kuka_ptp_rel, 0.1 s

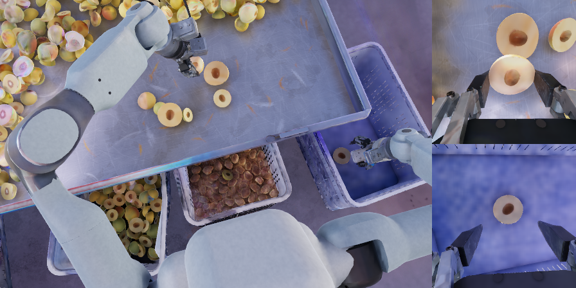R joints -56 3 -30 81 -4 15 -23, 265 -567 134, 20 11 -97, 97 9 21, 79. L joints 129 77 -83 -66 -67 25 53, 597 -47 483, 8 -35 -93, -99 4 -11, 55. Camera 84 31 1438, 26 -7 -96, -26 -96 0

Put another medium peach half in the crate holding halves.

R: PTP_REL {A1 -0.27, A2 -1.09, A3 -0.08, A4 1.00, A5 1.34, A6 0.18, A7 0.36}
R: GRIP(80.4)
L: PTP_REL {A1 -0.48, A2 -0.77, A3 0.01, A4 -1.43, A5 0.02, A6 0.77, A7 -0.34}
L: GRIP(52.0)
